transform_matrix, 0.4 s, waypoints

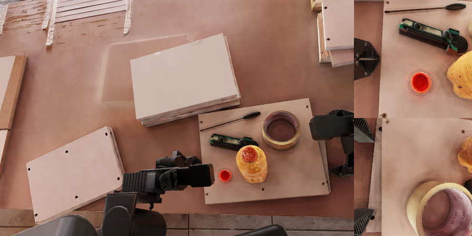R 240 -430 10, 7 35 -93, 98 -21 0, 103. L 309 -96 22, 27 -31 -91, -92 19 -34, 0. Camera 76 -241 902, 39 17 -90, -24 -93 -28
right matrix: 0.199 0.977 0.075 0.240 0.914 -0.212 0.347 -0.430 0.355 -0.001 -0.935 0.010; gripper: 0.103
left matrix: -0.280 -0.921 0.271 0.309 -0.931 0.192 -0.310 -0.096 0.233 -0.339 -0.911 0.022; gripper: 0.000

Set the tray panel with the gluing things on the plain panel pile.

right matrix: 0.205 0.977 0.053 0.236 0.942 -0.212 0.262 -0.448 0.267 -0.004 -0.964 0.004
left matrix: -0.281 -0.921 0.271 0.305 -0.931 0.193 -0.309 -0.094 0.233 -0.339 -0.912 0.035
